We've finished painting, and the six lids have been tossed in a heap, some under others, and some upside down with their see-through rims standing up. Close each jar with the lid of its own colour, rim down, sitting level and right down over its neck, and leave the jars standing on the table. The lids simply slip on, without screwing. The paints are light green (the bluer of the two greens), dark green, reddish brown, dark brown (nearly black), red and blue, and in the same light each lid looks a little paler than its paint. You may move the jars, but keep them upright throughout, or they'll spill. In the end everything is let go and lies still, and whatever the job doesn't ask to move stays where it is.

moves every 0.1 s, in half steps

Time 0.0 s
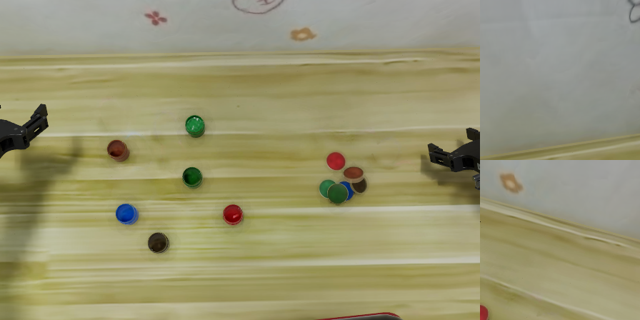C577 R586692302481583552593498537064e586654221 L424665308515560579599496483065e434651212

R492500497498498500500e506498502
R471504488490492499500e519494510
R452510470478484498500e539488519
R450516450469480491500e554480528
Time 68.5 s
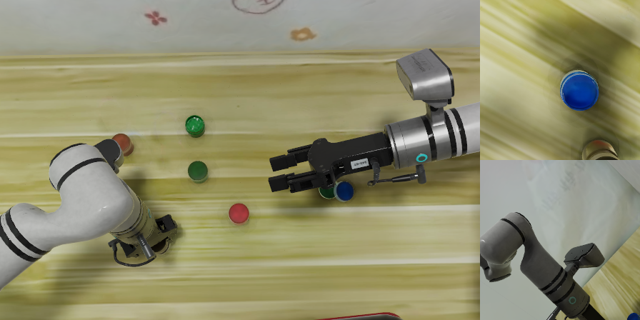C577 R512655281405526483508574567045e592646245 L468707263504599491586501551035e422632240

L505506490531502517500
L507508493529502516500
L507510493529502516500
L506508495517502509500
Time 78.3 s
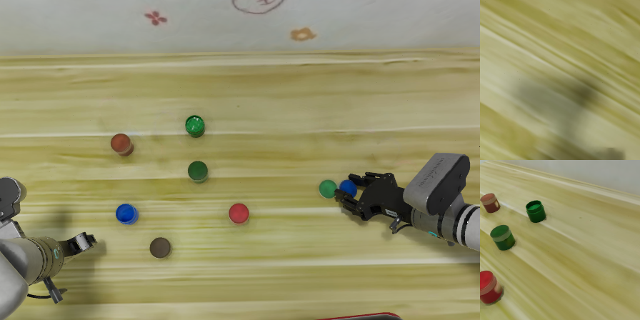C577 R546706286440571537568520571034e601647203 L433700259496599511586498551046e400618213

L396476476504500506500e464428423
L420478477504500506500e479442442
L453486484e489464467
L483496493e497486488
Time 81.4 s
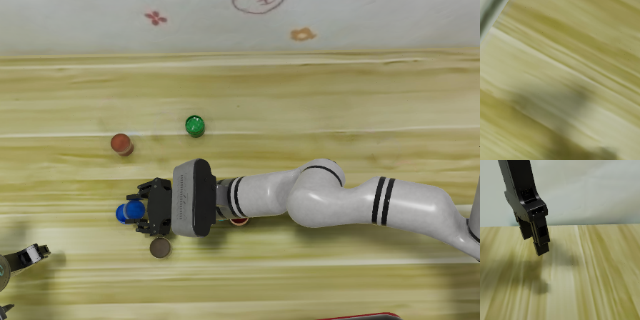C577 R457700275417556499499500600034e574637263 L419696255492599513586500551046e395607202

hold
R492510499500500500505
R484520499
R480522496
R488516497
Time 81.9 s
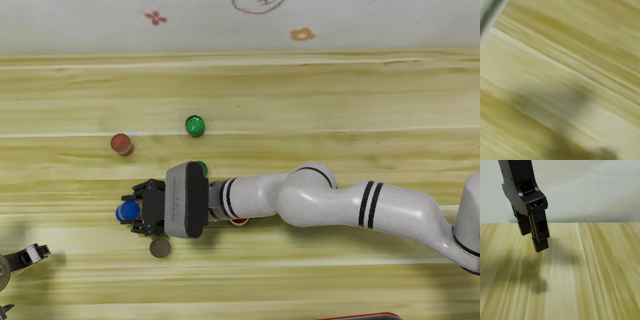C577 R455703275417556500499499600034e570638261 L419696255492599513586500551046e395607202

R494512498
R494508498
R492504497e489492507
R488502499498500494500e479468530
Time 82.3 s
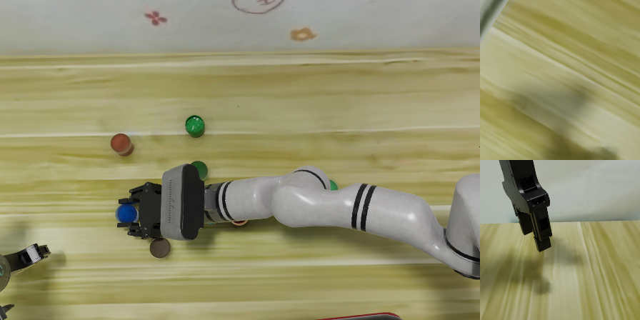C577 R453705274418557499499501600034e567637262 L419696255492599513586500551046e395607202

R488502503501500486500
R489500509504498476500
R489502507507496468500
R490502505509494465500
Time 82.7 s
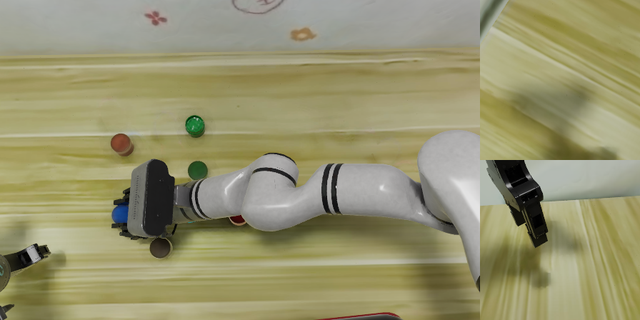C577 R451706274427568499501504600034e558625270 L419696255492599513586500551046e395607202

R490502505507494464500
R490506501503496464500
R490510495501498464500
R491506491502498480500
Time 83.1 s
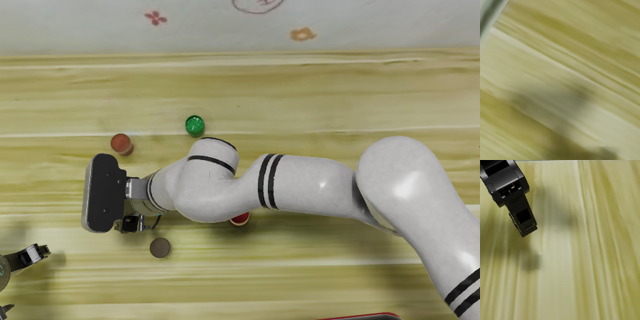C577 R449707276448586500500500600034e540615268 L419696255492599513586500551046e395607202

R493506487500498494500
R500506496498500498514
R502504498500500498513
R502502498500500500508
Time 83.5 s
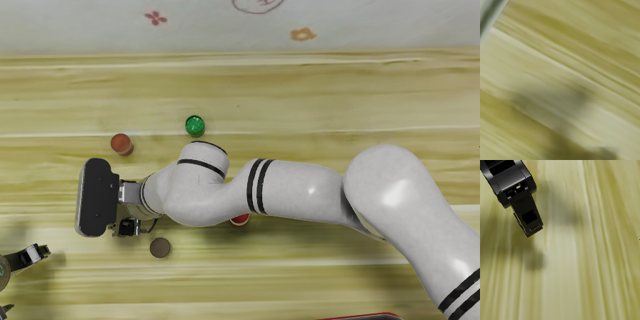C577 R449708275450587500500500600045e537615266 L419696255492599513586500551046e395607202

hold
hold
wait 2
R502488502
R502476502
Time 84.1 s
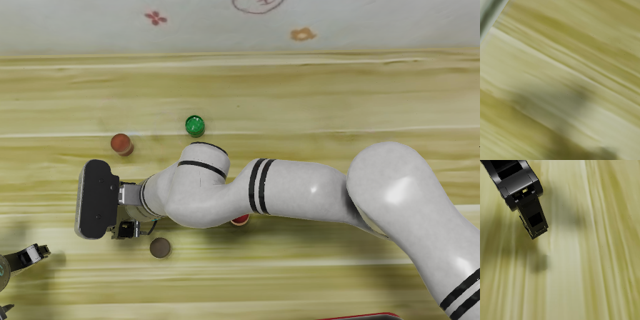C577 R449707274450586499499501600046e538614267 L419696255492599513586500551046e395607202

R500470504
R500470504e497466512
R500470502e497464512
R498478504
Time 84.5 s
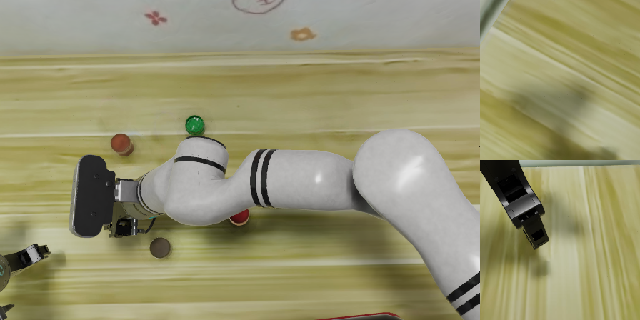C577 R449701275450586499499500600046e538608269 L419696255492599513586500551046e395607202

R498490504
hold
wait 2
R504502494498500498500e502502500
R517506485492500495500e510508505
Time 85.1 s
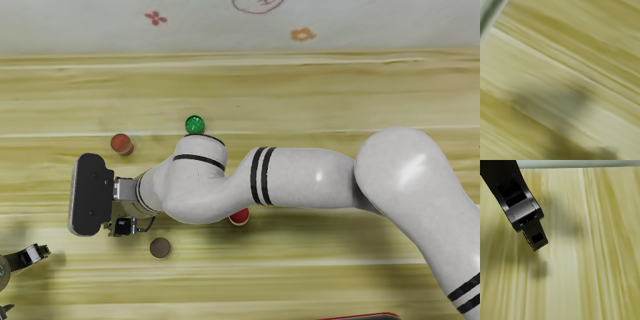C577 R449700274450587498499501600046e539608270 L419696255492599513586500551046e395607202

R532510473486502495500e525516510
R549512462481504492500e541526515
R561506461477504492500e553534514
R569500463477506492500e565540513
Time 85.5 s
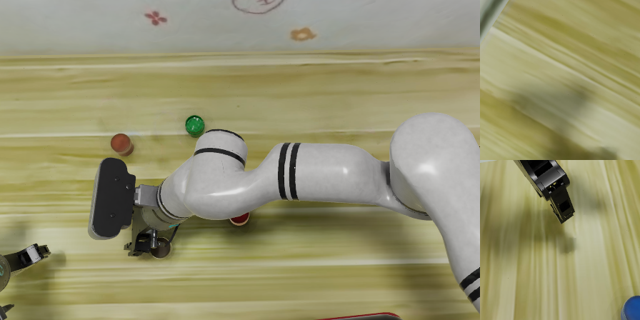C577 R460701266455588486501516599046e548614272 L419696255492599513586500551046e395607202

R578494474477508492500e573546510
R585488487478510494500e582550503
R596486508484516495500e591554493
R606486529491522493500e596556482
